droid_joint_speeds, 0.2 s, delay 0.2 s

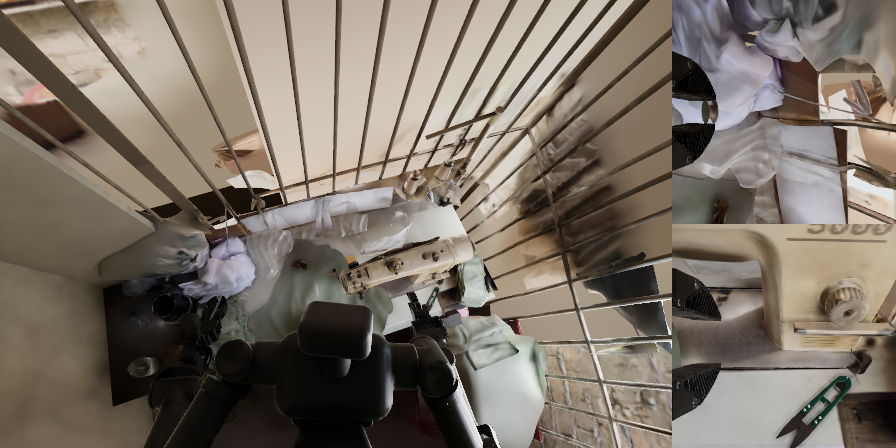R joints 59 -25 -11 -132 -106 1 -32, 225 -312 118, 60 7 -80, -77 -24 -59, 39. L joints 94 25 39 -140 50 -4 -5, 182 417 262, 81 -3 -58, 3 -100 9, 21. Camera 42 9 1454, 35 -1 -94, 2 -100 1

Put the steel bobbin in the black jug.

[-0.07, -0.73, 0.15, 0.26, 0.74, 0.43, 0.01, 0.62, -0.21, 0.35, 0.34, 0.38, 1.01, 0.68, 0.73, 0.93]
